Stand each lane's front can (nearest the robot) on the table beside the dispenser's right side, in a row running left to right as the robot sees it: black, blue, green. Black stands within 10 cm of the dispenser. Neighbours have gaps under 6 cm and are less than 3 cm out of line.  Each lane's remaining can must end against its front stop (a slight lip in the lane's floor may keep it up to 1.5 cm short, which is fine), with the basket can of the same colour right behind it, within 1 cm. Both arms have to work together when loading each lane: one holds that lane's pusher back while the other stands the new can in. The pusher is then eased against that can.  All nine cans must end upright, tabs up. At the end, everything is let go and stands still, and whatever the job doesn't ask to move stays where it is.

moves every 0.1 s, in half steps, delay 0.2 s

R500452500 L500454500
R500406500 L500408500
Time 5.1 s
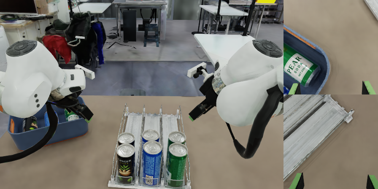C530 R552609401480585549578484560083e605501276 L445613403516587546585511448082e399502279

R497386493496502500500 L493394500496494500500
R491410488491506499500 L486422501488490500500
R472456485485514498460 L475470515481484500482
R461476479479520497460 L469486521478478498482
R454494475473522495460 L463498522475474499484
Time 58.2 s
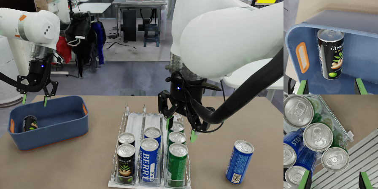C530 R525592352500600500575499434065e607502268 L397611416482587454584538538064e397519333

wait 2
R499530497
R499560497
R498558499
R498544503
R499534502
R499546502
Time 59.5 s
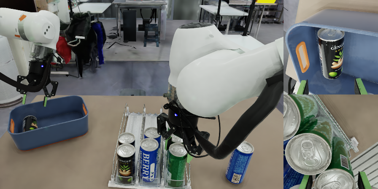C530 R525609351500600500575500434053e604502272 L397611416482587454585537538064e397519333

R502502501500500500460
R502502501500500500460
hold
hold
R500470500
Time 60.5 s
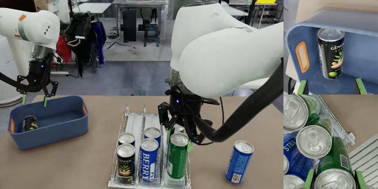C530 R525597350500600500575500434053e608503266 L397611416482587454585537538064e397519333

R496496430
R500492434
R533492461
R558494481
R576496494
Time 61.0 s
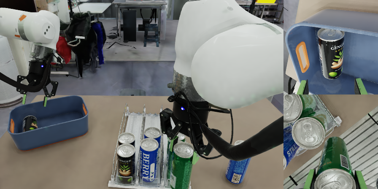C530 R526596335501600500575500434053e614505257 L397611416482587454585537538064e397519333

R544496496
R541496494
R553496497
R576494494
R551492493
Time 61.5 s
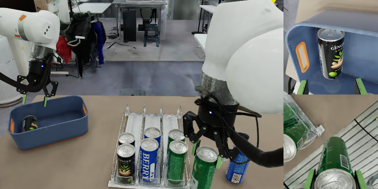C530 R542596334500600499575499434053e622511247 L397611416482587454585537538064e397519333

R545494494
R556496496
R578496495
R550494495
R545496494
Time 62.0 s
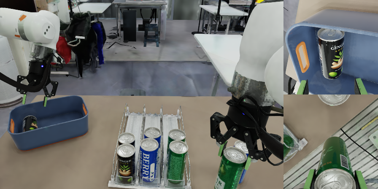C530 R558596333500600500575500434053e628518238 L397611416482587454585537538064e397519333

R556496496
R578494495
R550494495
R547498500
R555500505
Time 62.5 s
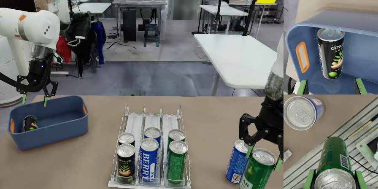C530 R572596331500600500575500434053e632527228 L397611416482587454585537538064e397519333

R573498506
R557506525
R542514546
R532518556
R525516559
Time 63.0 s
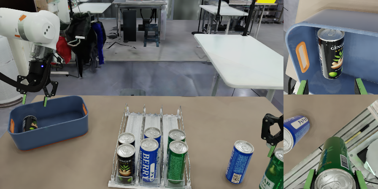C530 R586598336500600500575500434053e631530225 L397611416482587454585537538064e397519333

R521514562
R521518566
R515512549
R511512537
R509516528
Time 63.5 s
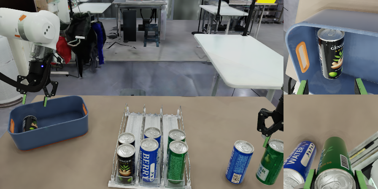C530 R591604350500600499575500434053e625518236 L397611416482587454585537538064e397519333

R509520531
R508516526
R503510514
R501512505
R500514504
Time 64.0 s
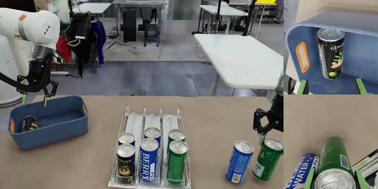C530 R593608355500600499575500434053e623513243 L397611416482587454585537538064e397519333

R500512504
R501510505
R501510503
R502508504500500500514
R501504503500498500513
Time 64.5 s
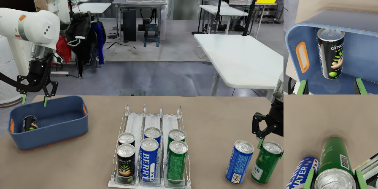C530 R593612355500600500575500434053e622512244 L397611416482587454585537538064e397519333

R501504503500500500513
R501502503500500500508
hold
hold
hold
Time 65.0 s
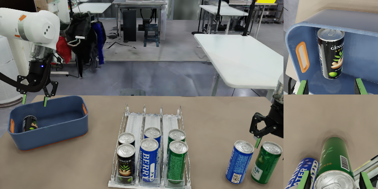C530 R593612356500600500576500434066e622512244 L397611416482587454585537538064e397519333

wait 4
R500470500 L492522498
R500440500 L485542493
R498420499 L481554493
R475434499499496502468 L481556493
R455450506497492501468 L479558492
R462472505497496501471 L484542495
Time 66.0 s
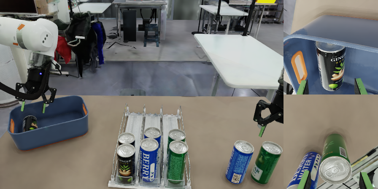C530 R593601356500600500576500435064e623513242 L394619415482587454585537538064e396519334

R457488509497494501480 L489526498
R444502511496490502489 L493514500
R422500517496488502500 L492522498
R426500519495490501500 L490528497
R431498517496490502500 L491526499
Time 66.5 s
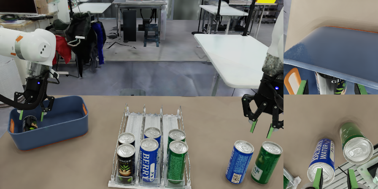C530 R578596359499600497581499442034e622509250 L390628413482587454585537538064e395520335

R429498513496488502500 L491522499
R428498515496488502500 L493514500500500500460
R428498515495488504500 L497508501500500500460
R430498516495488504500 L499502502500500500460
R430498516496488502500 L500502500499500502460
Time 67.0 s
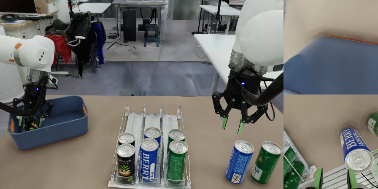C530 R560596363498600493587498451034e616504264 L389633412482587454585537538053e394521336

R428498515496490502500 L500502500499500502460
R428498515496490502500 L500502500499500502460
R430498516495488501500 L501502503
R428498515495488501500 L501502503
R428498515493488503500 L501500503
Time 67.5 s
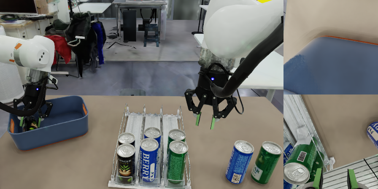C530 R542595367498599489592498461034e608501276 L389633412482587454584538538053e394521336

R431498514495488504500
R431496514496488502500
R429496513496488502500
R426498514495490501500 L507482504
R430498516493490503500 L513464505
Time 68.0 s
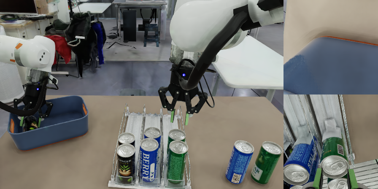C530 R524595371497599486596498472034e598502289 L389633413482587454584538538053e394521336

R428498515495488501500 L517450506
R429496513495488501500 L517446503
R429496513495488501500 L515452502
R431496514495488504500 L515452502499502497490
R431496514495488504500 L513446501502504497490
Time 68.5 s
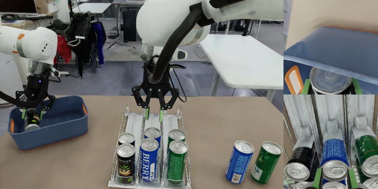C530 R506596375498598481598498482034e587506301 L392623415482587454584538538053e396520334

R429494513495488501500 L510440499504506493490
R428494515495488501500 L507440497506508494490
R458496512496494502500 L504434498508510491490
R491496504 L502436497509512489490
R507494497 L500438493509512489490
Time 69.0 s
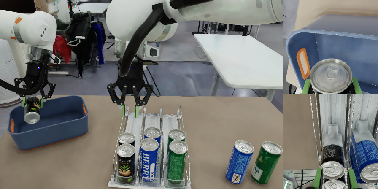C530 R489596379498597477600500491034e577512311 L395610416483590460588532534053e397516329

R500496496 L498466492505508496490
L503476495505506496490
L501476498505506496490
L498466496506506494490
L498470492503506495490
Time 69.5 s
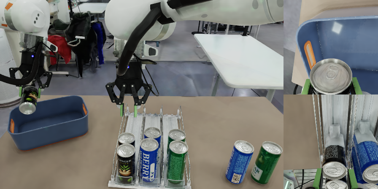C530 R490595379498597477600500491034e576512311 L395600417485593467592525530053e398512323

L501480494
L502484497502502497490
L502480497502504497490
L500478496
L500482493502504497490
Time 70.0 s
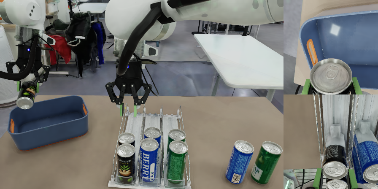C530 R490595379498597477600500491034e576512311 L395594416487594470594522527053e398510320

L500486496
L499490495
L500496496
L500498496
L500498496
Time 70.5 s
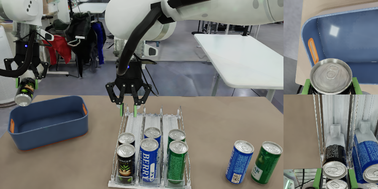C530 R490595379498597477600500491034e577512311 L395592416488595471595520525053e398509318

L500498496
L500496496
L499496497
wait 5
L517500494509510493490
L533500487518522485490
L539500477523526481490
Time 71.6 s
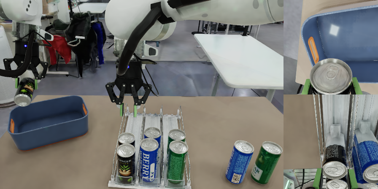C530 R490595379498597477600500491034e577512311 L396592416489596473596518523053e399508314

L533502476523524481490
L534506483523524481490
L536506482523524481490
L536502479521524480490
L535500481521526480490
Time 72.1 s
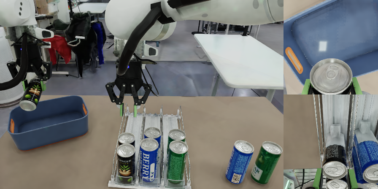C530 R490595379498597477600500491034e577512311 L406592411502600494600498501053e402503297

L538502483521526480490
L539502481523524481490
L537500480523524481490
L536500482521526480490
R500530500491500499500 L535500484520524482490
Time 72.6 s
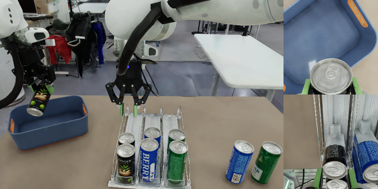C530 R490595379498597477600500491034e576513312 L416592407520597511596484475053e405502283

R502558501483500501500 L534500486520522482490
R501558505483500501500 L523498488514514488490
R498552503485500502500 L523498488513516487490
R498548492483498501500 L529498490516520484490
R499548495484498500500 L525500489514514485490
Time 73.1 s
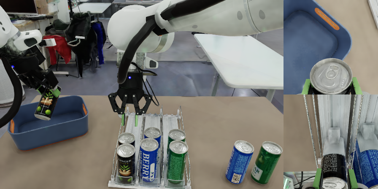C530 R490606379497594466600500491034e574517318 L423591403535591520586477455053e404502274

R499554497483500501500 L523500486514514488490
R497552489480500502500 L531496488517520487490
R500548488483500501500 L527498490514516488490
R499532495493500500500 L524502487515516486490
R496506491 L532494486517522482490
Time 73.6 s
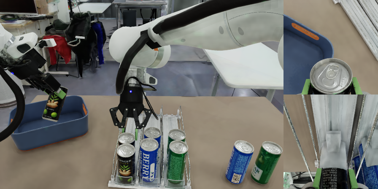C530 R491621376496587451600500491034e571522323 L430592400550583525575474439053e401503270

R496502488503500499519 L539496481521524477490
R495508492501500498519 L537498480521524480490
R496506495500500500516 L539498481522526478490
R496504495500500500507 L539498481521526480490
R496512488 L537496485521524480490
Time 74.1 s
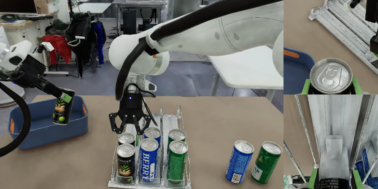C530 R490622374496587451600500491052e570523324 L440591396568569526554476419053e397503269

R493524480 L537498485521524480490
R495522481 L538498483521526480490
R498516485 L536500482521526480490
R499506495 L534498486519524481490
R499504495 L528498489515518483490
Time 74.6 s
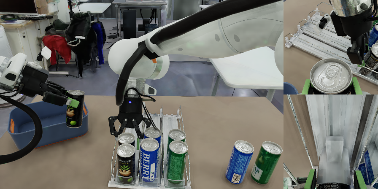C530 R490625372495587452600500491052e570522324 L449590391584551519530487405053e393503272

R499504495 L521498492512514488490
R499504495 L514496497507508492490
R499504495498500499460 L511498497504508493490
R499504495498500499460 L511498497507508492490
R500504496498500499460 L515500495507510492490
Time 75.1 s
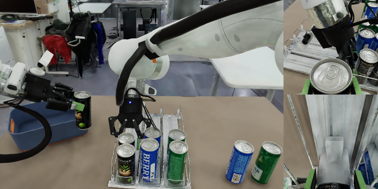C530 R490625372495587452600501491049e570522324 L454590388590541513517494402053e393502277

R500506496499500497460 L515498495507508492490
R500506496499500497460 L515498495507508492490
R500506496499500497460 L511498497506506494490
R500506496 L507500500
R500506496
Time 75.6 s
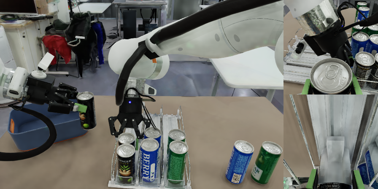C530 R489625372495587452600501491047e570522324 L458590386593535509509500400053e393502280

R500506496
R500506496
R500506496
R500506496
R500506496
R500506496
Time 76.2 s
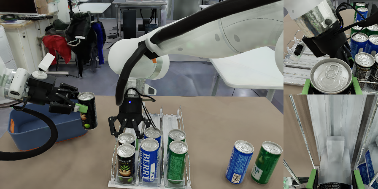C530 R489625372495587452600501491047e570522324 L458590387593535509509500400053e393502280

R500506496
R500506496
R500506496
R500506496
R500506496
R501508498
R500510500
R500510504
R500510507
R503510523
R503510537
R504510556 L529498499500498500490
R506510569 L559498496500494500490
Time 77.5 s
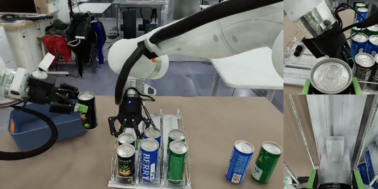C530 R489625373496587450600500491047e570524325 L458590387593535509509500400053e393502280

R505510566507500500490 L574500493500492500490
R506510564507500500490 L568498492500492500490
R506510564507500500490 L562496493500492500490
R505510566 L564498494502492501490
R505510573507500500490 L567504493502494501490
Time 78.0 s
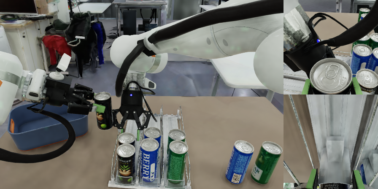C530 R491624385496587451600500491047e568530331 L474589386593534513514499401053e395502280

R506512576507500500490 L564510494
R504512559505500499490 L543510498
R504512559 L537518504
R507512567507500500490 L537522504502502501490
R507512581508500498490 L533544508501512503490
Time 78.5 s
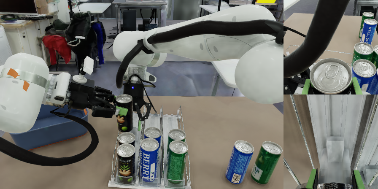C530 R492624397496588452600500491047e566539338 L488590384593534515516500401053e398502283

R507512581507500500490 L515554518501518503490
R505512554 L493558526500524500490
R502512527 L497552521501526498490
R502512513 L501534514500520500490
R501512510 L499528509500510500490
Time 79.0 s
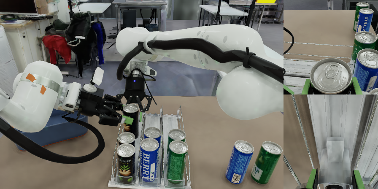C530 R493624410495589454600500491047e564552345 L493604388594534500500500400053e405503298

R501512510 L498524499
R501512510 L499528497
R501512510 L500516500
R501512510 L500510500
R501512510 L498510499
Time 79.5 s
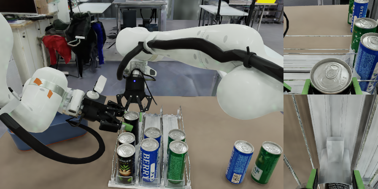C530 R493624410496589454600500491047e564552345 L493610389594534496495500400053e409506307

R501512510 L498516499
R501512510 L498516499
R501512510 L500514500
R501512510 L499510502
R501512510 L500504500500502500514
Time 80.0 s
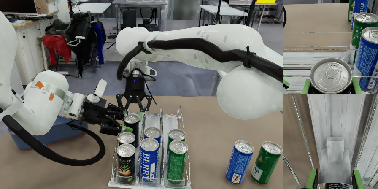C530 R493624410496589454600500491047e564552345 L493614389594534496495500400053e410506309

R501512510 L498500499500502500511
R501512510 L498502499500502500511
R501512510 L496504500500500500506
R501512510 L497504498
R501512510
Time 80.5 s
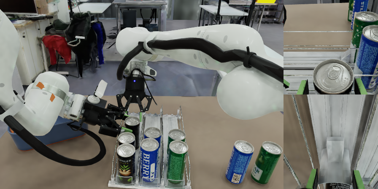C530 R493624410496589454600500491047e564552345 L493614389594534495495500400063e411507310

R501512510
R501512510
R501512510
R501512510
R501512510
R501512510
R501512510
R501512510
R501512510
R501512510 L483476501
R501512510 L463454503
R501512510 L468460502
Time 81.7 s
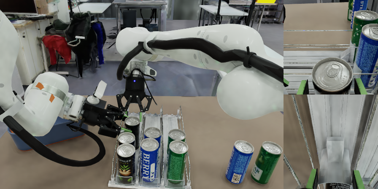C530 R493624410496589454600500491047e564552345 L492613389594534495495500400063e409506309

R501512510 L464470497
R501512510 L460474497
R501512510 L458466500
R499512490 L452468495
R498510468 L450478494
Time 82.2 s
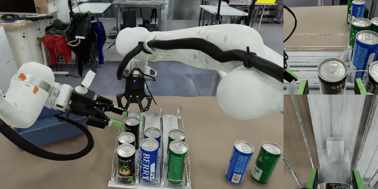C530 R493624410496589454600500491047e564550344 L481603390594534496495500400063e404504302

R496510456 L442472496
R496508453 L443462494
R496506453 L450460494
R496506456 L454462496
R498504461 L452458495
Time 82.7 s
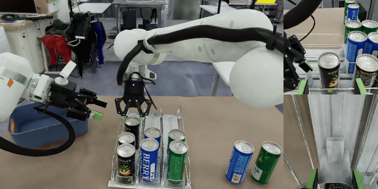C530 R492624400496589455600500491047e566539338 L468595388594534495495500400063e399502294

R498504468 L455454494
R498504473 L456454495
R497504466 L476474497
R498504461 L496496500
R497504466 L505504503
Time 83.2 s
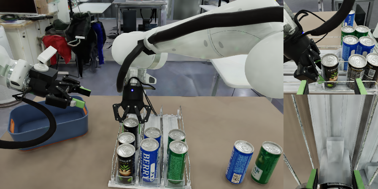C530 R491624391496589455600500491047e567531332 L457585387594534495495500400063e395502287

R498504476 L502500504
R500500493501500498514
R500498500501500498505
R500498500501500498505
R496496502
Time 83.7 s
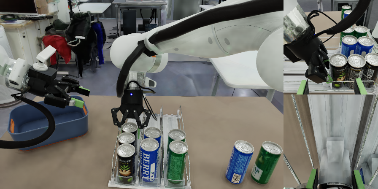C530 R491625385496590456600500491052e568527329 L458585387594534495495500400063e395502287

R499496502
R499496502
R498482503
R498468503
R497454505
R499448506
R499438509512502500500
R500434512520504498500
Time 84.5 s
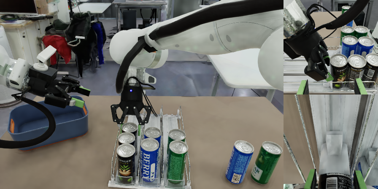C530 R491618386497590456600499491052e569525327 L458585387594534495495500400063e395502287

R503436507523506497500
R503438507523506497500
R505440510524506496500
R505444508521506496500
R502454485518514497513
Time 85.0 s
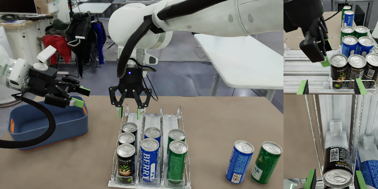C530 R490601388497596474599500486052e573517318 L458585387594534495495500400063e395502287

R503470472518520497513
R500482446516526493510
R500490434513530494500
R503502464507518497500
R502502466508518498500
